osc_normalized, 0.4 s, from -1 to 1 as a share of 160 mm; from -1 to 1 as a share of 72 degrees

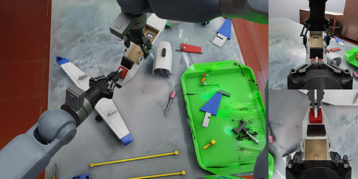R 566 -158 120, -1 -5 -100, 84 54 -3, 72. L 506 -65 140, 50 -78 -38, -83 -56 4, 6. Camera 113 41 900, 38 -16 -91, -38 -92 0

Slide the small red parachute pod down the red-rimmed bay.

[-0.001, 0.003, 0.000, 0.000, 0.000, 0.000, 0.40, -0.021, 0.038, 0.095, 0.000, 0.000, 0.000, 1.00]
